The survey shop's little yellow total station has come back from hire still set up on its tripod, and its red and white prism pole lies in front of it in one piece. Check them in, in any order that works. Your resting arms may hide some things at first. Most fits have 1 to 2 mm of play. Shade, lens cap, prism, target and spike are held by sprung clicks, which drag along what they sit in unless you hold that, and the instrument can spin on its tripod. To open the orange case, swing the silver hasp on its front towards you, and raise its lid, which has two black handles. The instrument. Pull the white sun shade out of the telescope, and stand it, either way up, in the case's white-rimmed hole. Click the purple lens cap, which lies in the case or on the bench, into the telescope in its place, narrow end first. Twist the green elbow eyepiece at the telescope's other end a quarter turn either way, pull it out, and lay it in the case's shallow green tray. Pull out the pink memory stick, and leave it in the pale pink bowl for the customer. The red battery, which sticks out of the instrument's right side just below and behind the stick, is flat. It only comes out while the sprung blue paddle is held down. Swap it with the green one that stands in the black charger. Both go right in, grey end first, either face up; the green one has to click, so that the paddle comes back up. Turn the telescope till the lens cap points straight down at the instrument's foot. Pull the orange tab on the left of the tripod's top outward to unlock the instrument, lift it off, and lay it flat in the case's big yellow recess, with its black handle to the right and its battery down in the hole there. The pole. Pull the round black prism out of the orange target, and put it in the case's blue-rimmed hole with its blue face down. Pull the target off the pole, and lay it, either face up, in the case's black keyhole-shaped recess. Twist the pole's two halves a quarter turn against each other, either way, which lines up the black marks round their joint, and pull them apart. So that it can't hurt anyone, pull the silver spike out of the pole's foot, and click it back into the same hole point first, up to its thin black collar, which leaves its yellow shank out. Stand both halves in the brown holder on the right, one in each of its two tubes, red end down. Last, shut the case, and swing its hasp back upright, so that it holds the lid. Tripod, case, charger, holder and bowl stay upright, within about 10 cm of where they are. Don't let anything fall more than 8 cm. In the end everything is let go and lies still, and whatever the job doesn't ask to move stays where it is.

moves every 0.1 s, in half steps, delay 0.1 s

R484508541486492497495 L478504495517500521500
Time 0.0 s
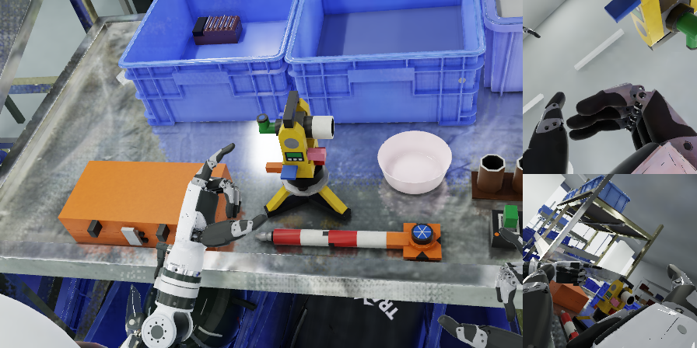C546 R529633328422457544562441552100e543683227 L464637375575434491473458587095e398691288

R470516582470484493495 L457506490534502542500
R459514606461478490495 L442508495542500550500
R456514618459474488500e555478593 L442508495543500552500
R454510622459474486478e549472612 L442508495543500552500
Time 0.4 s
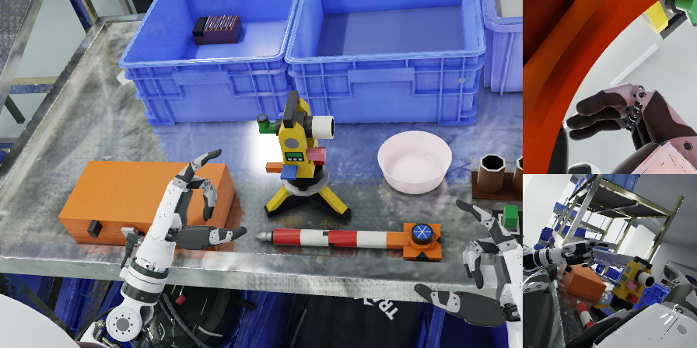C546 R522639344415470543553455572095e551680238 L457639372589460478489434574095e383687293

R456504624461474486479 L442506495543500552500
R458500624463474486471 L444506495542500550494
R462496628463476488482 L444506495542500550494
R456490628463478490472 L444508497543500552488
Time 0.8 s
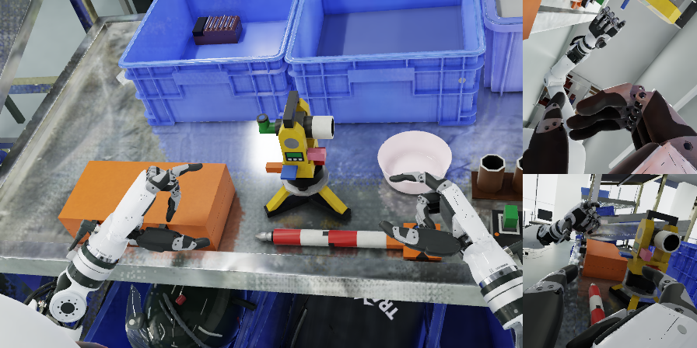C546 R512646369406490532534480592055e558674261 L446641370596502470518415550093e367677298

R450486627465478490481 L442510499543500552491e429430517
R436474589482486495491 L444512505542500550488e405390517
R429464554496494498500 L446518507542500550492
R451480520 L442524509543500554487
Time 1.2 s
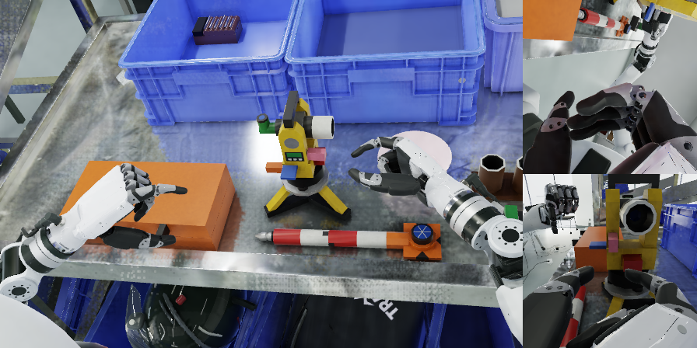C546 R502647389402502521521499598028e555666284 L435643370587543477548415523075e352660301

R482490507 L442524511543500554491
R500496504 L445524515543500552488
L449524517543502552492
L449526517542502550487
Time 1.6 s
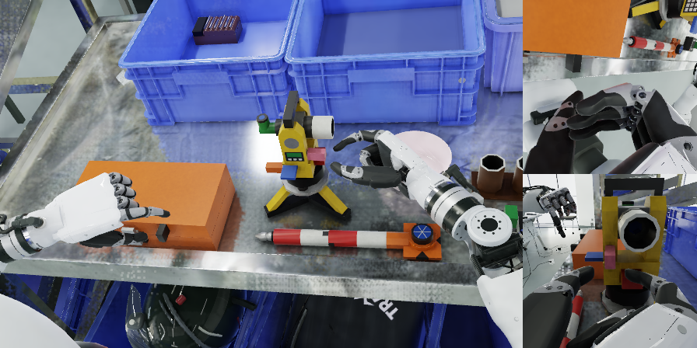C546 R497646391402502520520499598028e553666288 L424649372564577495577436500056e340638302

L451524516542502550492
L451530514542500550494
L453528514542502548500e483462481
L453528512542502548500e483460479
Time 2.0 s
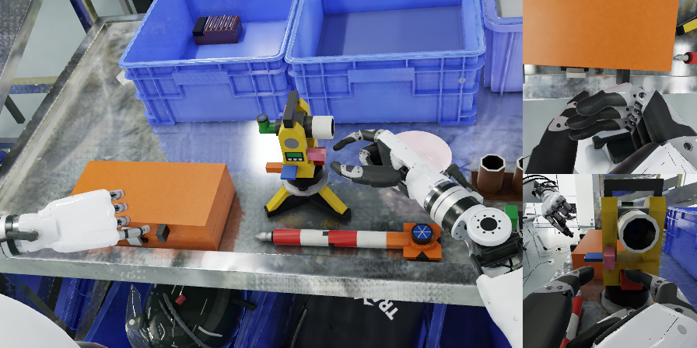C546 R497645391402502520520499598028e552666288 L414656376533592521594470484043e337630299

L451526512540502550500
L470514507523502529500
L492504502506500508500
hold
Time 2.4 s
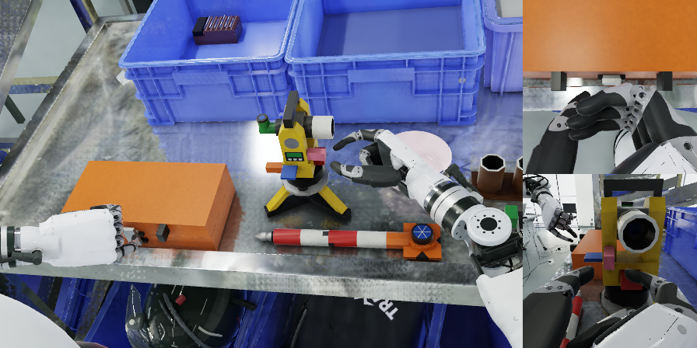C546 R497645391402502520520499598028e552666288 L407660378509591540598499480042e335625296

hold
hold
hold
R484496503 L503510512
R468492506 L505520524
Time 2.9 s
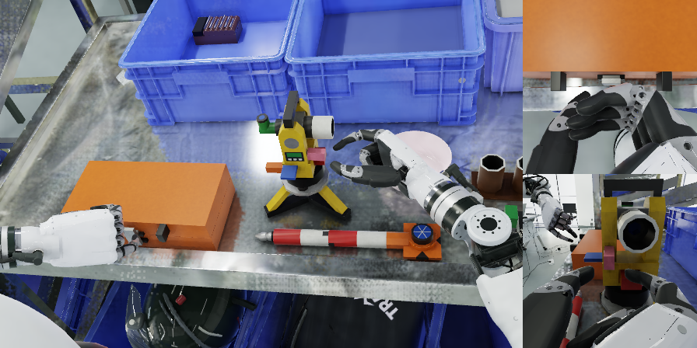C546 R497645391402502521521499598028e552666288 L407660378509591540598499480042e335626297

R462492504 L507524524
R468494504 L507522518
R482498501 L504512508e504492508
R494498500 L504506502e502488504
